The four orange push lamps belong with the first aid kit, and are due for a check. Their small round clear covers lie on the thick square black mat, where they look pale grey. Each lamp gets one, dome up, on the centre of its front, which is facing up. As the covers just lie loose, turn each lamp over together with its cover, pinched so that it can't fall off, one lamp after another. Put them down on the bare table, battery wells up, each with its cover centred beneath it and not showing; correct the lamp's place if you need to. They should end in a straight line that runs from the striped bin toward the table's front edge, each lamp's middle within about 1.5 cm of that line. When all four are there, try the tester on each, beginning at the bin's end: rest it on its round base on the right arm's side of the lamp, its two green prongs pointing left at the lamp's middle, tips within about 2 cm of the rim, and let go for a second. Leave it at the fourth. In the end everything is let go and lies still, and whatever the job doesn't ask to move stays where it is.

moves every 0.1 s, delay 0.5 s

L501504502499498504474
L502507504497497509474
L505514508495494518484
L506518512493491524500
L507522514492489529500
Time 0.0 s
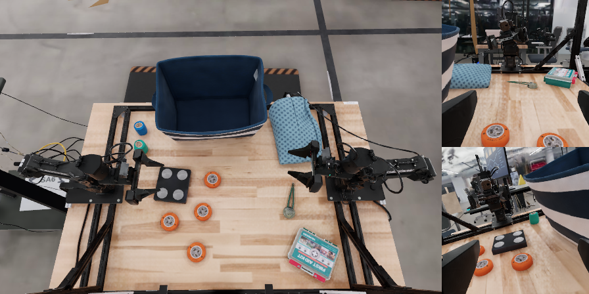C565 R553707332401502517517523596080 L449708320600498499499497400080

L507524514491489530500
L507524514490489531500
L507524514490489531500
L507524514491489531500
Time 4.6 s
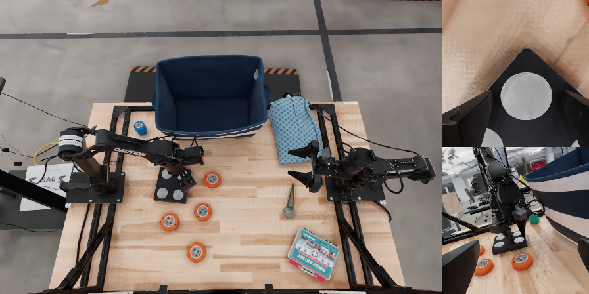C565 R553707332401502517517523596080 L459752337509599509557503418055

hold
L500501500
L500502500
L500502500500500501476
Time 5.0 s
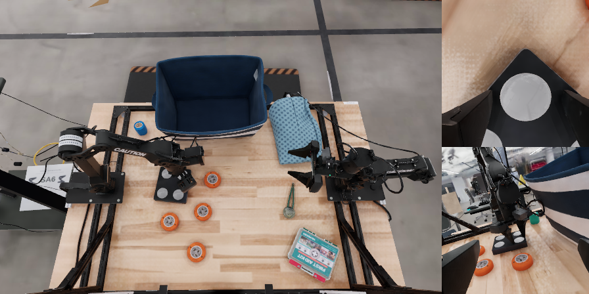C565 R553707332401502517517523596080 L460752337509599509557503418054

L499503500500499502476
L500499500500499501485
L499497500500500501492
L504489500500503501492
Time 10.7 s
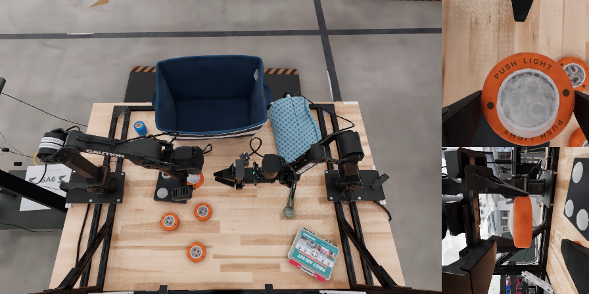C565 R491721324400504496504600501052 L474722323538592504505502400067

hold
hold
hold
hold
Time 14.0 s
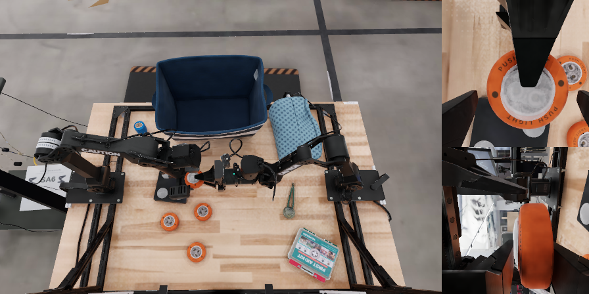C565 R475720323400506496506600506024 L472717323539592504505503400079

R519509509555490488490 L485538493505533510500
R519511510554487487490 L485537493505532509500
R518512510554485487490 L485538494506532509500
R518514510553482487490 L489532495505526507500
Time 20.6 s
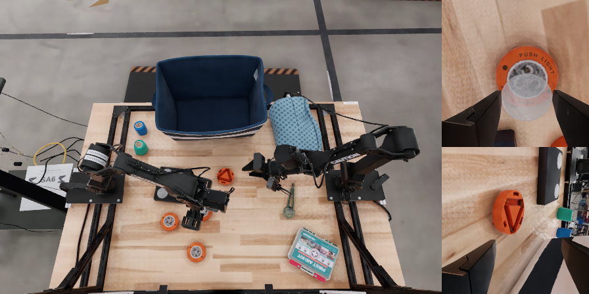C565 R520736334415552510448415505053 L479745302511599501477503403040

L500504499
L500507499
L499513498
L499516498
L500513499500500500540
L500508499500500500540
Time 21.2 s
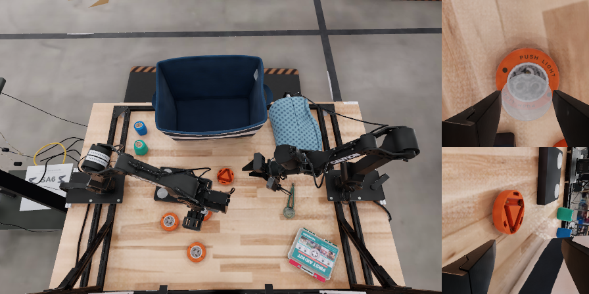C565 R520736334415552510448415505053 L479746302511599501478503403040

L500504500500500500531
L499502499500500500511
L500501500499500497500
L500503500499500495500
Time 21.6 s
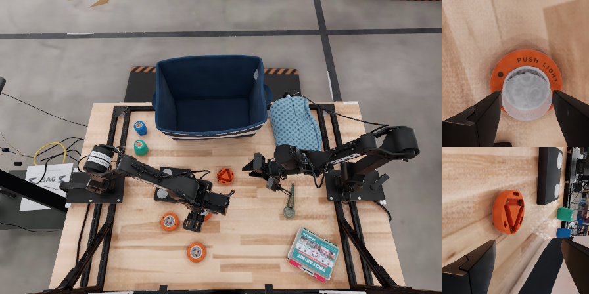C565 R520736334415552510448415505053 L479751301511599501478503403044

L501506499497500488500
L502508499496501482500
L502509500496500483500
L502507500496500486500
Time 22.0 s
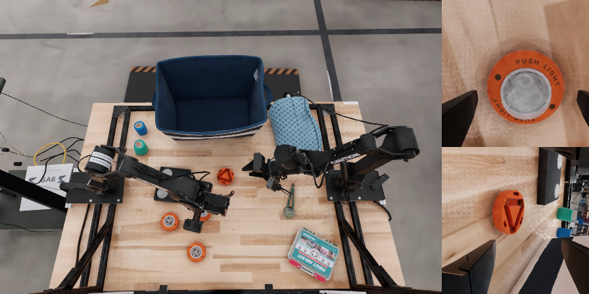C565 R520736334415552510448415505053 L479752301512599500478503403079

R497498498500499501500 L501504500498500492478
R495497495500499502500 L500502500499500497478
R486493488500497506500 L501497500500500499486
R478487483500496511500 L499495500500500500490
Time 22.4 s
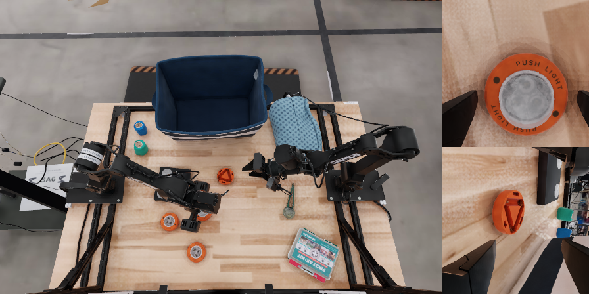C565 R520736334415552510448415505053 L480755301529596496478503402079

R470483476500495515500 L499482501500499500490
R466481472500494516500 L499472501500498500491
R464480470500493517500 L496459505500492499490
R464480471499494517500 L492453510500487500490
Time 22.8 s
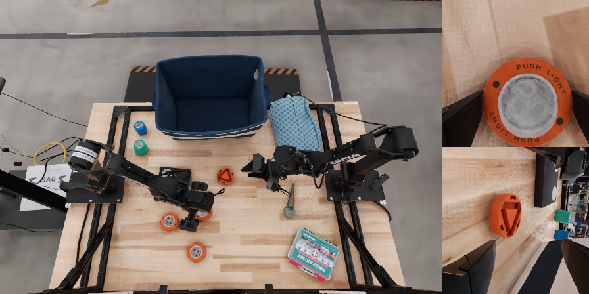C565 R519735333414550509450414505053 L480756301538592494479502402067

R465480471499494517500 L488449513500481500490
R466481472500494516500 L487447515500478500490
R473484477500495513500 L488458513500481500490
R480489482500496510500 L492468509500486500490
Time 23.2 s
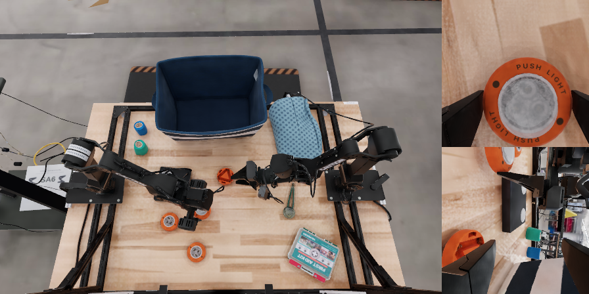C565 R506729323405532502468405501053 L480748301539592495481502402067

R490495491500498505500 L496485504501494500490
R497499497 L499495501
hold
hold
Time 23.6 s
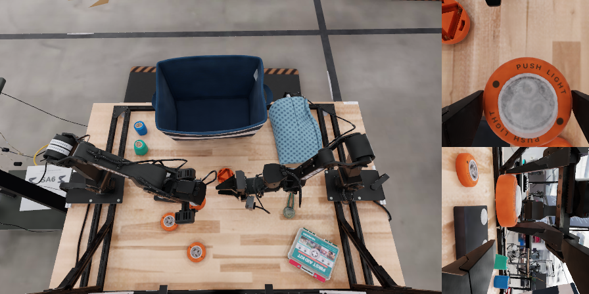C565 R492721312401510493490401500053 L476728306539592505507503400067

hold
hold
R496502502
R493502502
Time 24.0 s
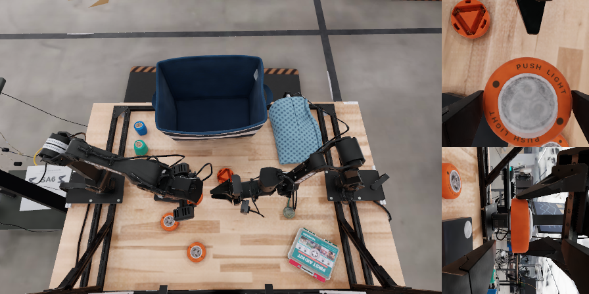C565 R488719309400504491496400500053 L474722308539592509516503401067

R484502503
R477502501
R474501499
R474500497
R481499498
R487499499
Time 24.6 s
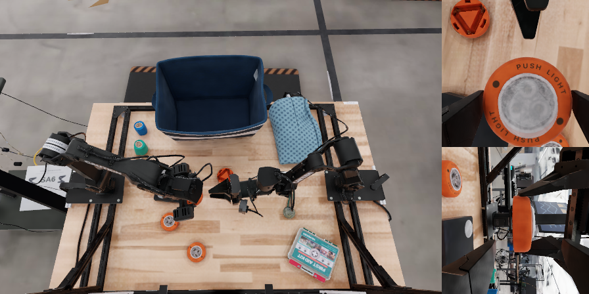C565 R486720309400504491496400500053 L474722308539592509516503401067

R494500499500500500460
R498500500500500500460
R500499500500500500473
R500500500500500500490
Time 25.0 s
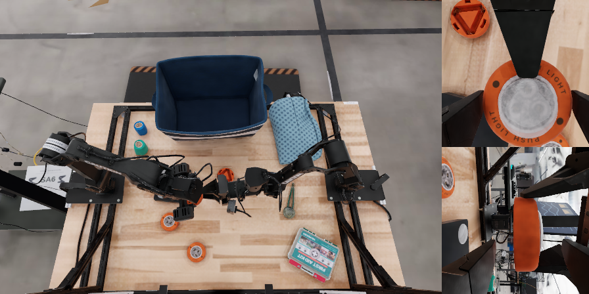C565 R477721309400504491496400500053 L474722308539592509516503401067

R500500500500500500491
R500501500500500500491
hold
hold
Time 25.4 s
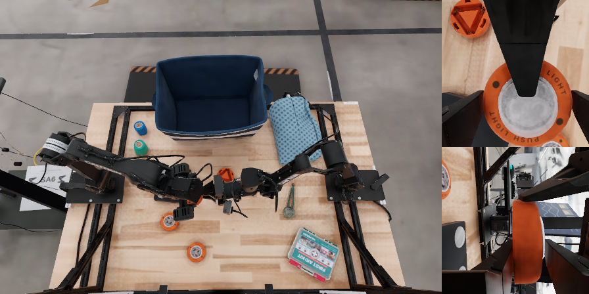C565 R474721309400504491496400500024 L474722308538592509516503401067

L500500501500500500514
L500499500500500500513
R500500500499500499490 L496492500500500500511
R501499500498500499490 L493485499
R504499501487501496490 L485480500499498501475
R508501503477502492490 L479477501499495502475
R513503503462503487490 L471496508497489505484
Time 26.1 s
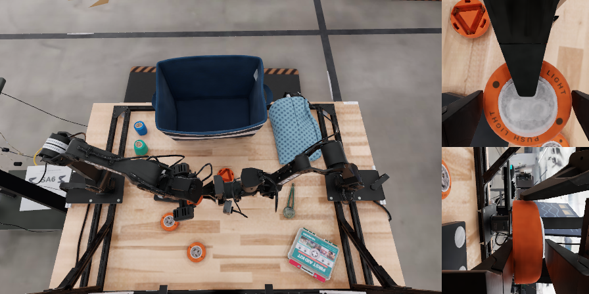C565 R474721309400504491496400500024 L474722308539592509516503401073

R516504504452505484490 L467516512496483507500
R518505504446508482490 L463535516495479510500
R519506505446509482490 L462541517494477511500
R519506505447512483490 L461545518494477511500
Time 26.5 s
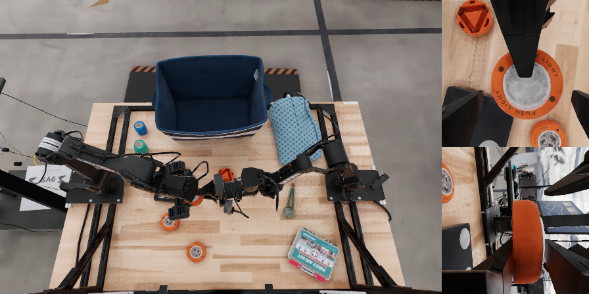C565 R476721309401507491492401510024 L470716308538592509517503401063

R519508505447514482490 L462544516494477510500
R519509504448516483490 L469538513495481508500
R519512505448519482490 L476532510496485507500
R519514505448521483490 L487521506498492504500
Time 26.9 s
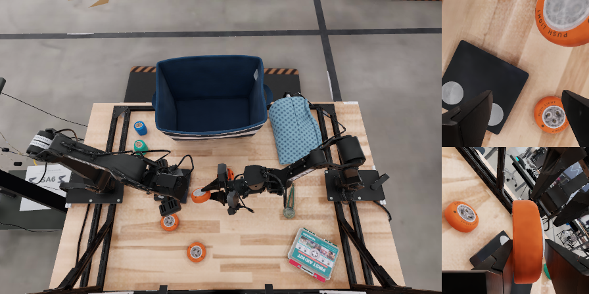C565 R482723311403523492479431569024 L457722313526596513540501408054

R519514505449523483490 L494513503499497502500
R519517505451525483490 L498505501
R518516504452527484490 L499502500
R516519504454529484490
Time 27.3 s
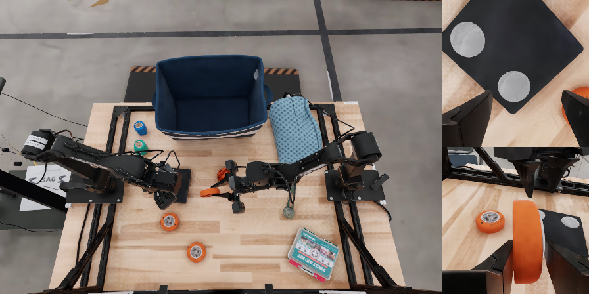C565 R490726313408539492491500600024 L443738319510599511564502424054

R513519503455530484490
R509522502464525487490
R506523501473520490490
R504523501486511495490
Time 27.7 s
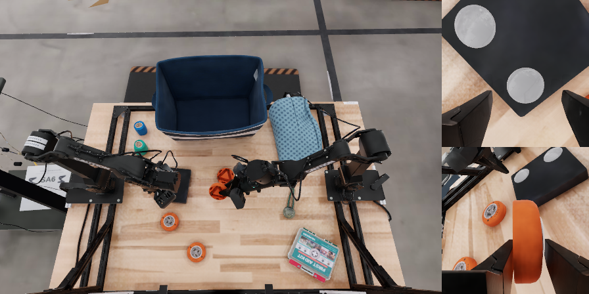C565 R498732315416553491531560574024 L441742320508599510568502427054

R501522500494505498490
R501517500
R500509499
R501504500
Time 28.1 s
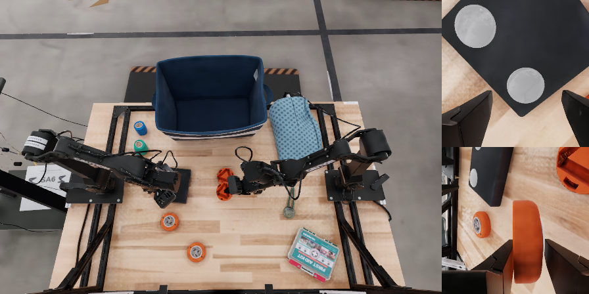C565 R503740316424564491562577516024 L441742320508599510568502427054

hold
hold
hold
hold
